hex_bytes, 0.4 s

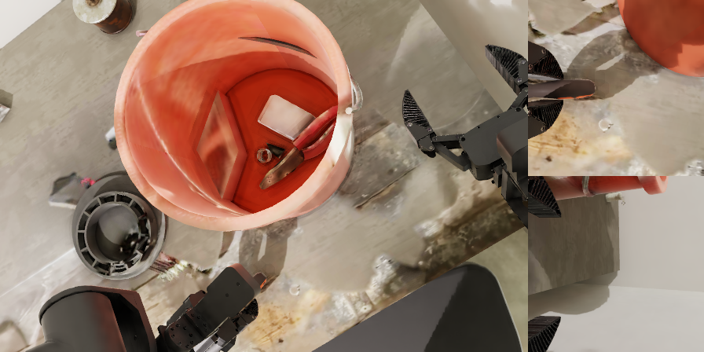R 51 707 219, -44 27 86, 89 -1 46, 105. L -257 818 -100, 12 98 19, 69 5 -72, 23. Camera 855, -26 96 11, 97 26 0

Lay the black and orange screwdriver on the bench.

8008008008008008000007E480C8787FC7EE7FCFFF
